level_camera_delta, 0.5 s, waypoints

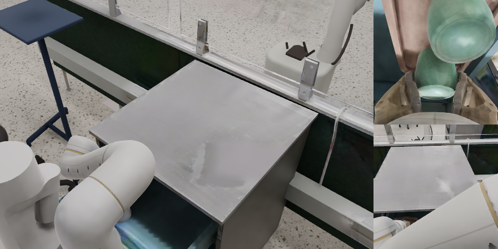R -240 1013 842, 27 86 43, -84 0 54, 64. Camera 914, 0 67 74, 100 0 0

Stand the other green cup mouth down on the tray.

R495517504499499499513
